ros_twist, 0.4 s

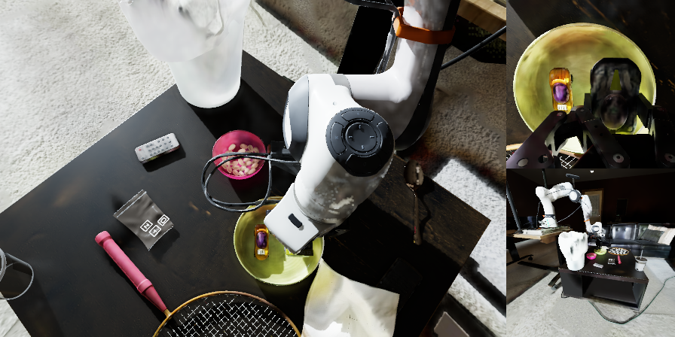R 548 227 59, 3 -5 -100, -72 69 -6, 53. Camera 731 295 682, -30 -33 -89, -74 67 0

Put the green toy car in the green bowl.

twist: {linear: {x: 0.000, y: 0.000, z: -0.031}, angular: {x: 0.00, y: 0.00, z: 0.00}}
gripper: {position: 0.013}
